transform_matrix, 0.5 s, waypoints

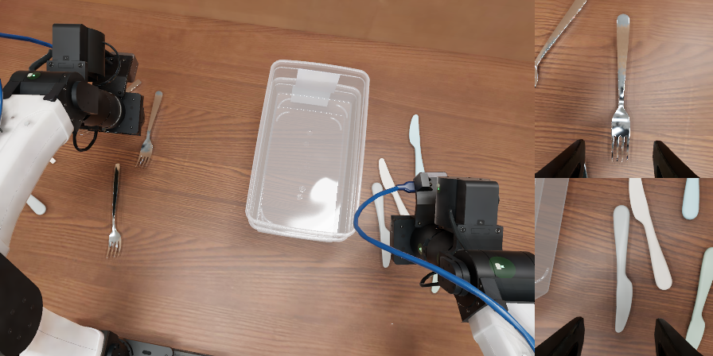R 291 -208 136, 38 6 -93, 19 -98 2, 45. L 416 306 128, 36 4 -93, 7 -100 -1, 43. Camera 141 3 754, 30 5 -95, 17 -99 0
right matrix: 0.907 0.189 0.376 0.291 0.181 -0.982 0.058 -0.208 0.380 0.016 -0.925 0.136; gripper: 0.045
left matrix: 0.931 0.070 0.358 0.416 0.061 -0.997 0.036 0.306 0.360 -0.012 -0.933 0.128; gripper: 0.043

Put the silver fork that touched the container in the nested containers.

right matrix: 0.911 0.211 0.354 0.289 0.198 -0.977 0.073 -0.207 0.362 0.004 -0.932 0.129
left matrix: 0.933 0.051 0.356 0.422 0.048 -0.999 0.018 0.308 0.357 0.001 -0.934 0.127; gripper: 0.044
